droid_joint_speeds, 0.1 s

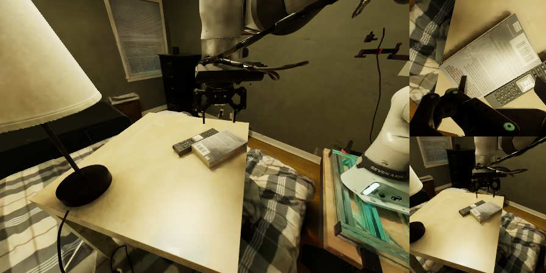R joints 5 12 32 -103 -9 110 93, 506 330 118, 0 0 -100, 82 58 0, 88. Camera 317 669 336, 48 -66 -57, -82 -57 -4

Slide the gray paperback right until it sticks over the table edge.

[0.09, 0.09, 0.03, 0.07, -0.05, 0.00, 0.13, 0.00]
